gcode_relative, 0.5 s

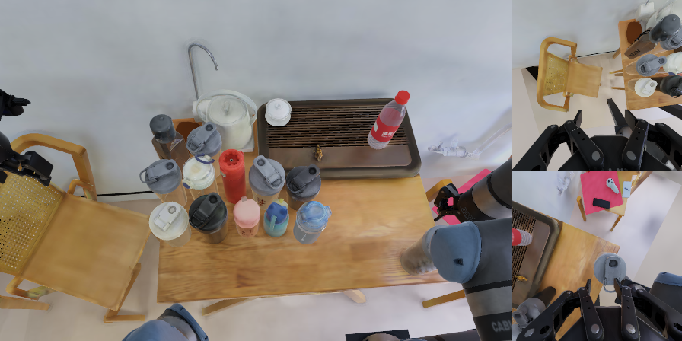R 267 -422 251, 0 0 -100, -92 -39 0, 51. L 397 447 354, 0 1 -100, -14 -99 -1, 87. Camera 63 13 997, 45 -3 -89, -7 -100 0

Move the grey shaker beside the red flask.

T1 G91 G1 X-0.6 Y0.1 Z0.7
T2 G91 G1 X0.0 Y0.0 Z0.0 A0.0 B0.0 C0.0 S87.5
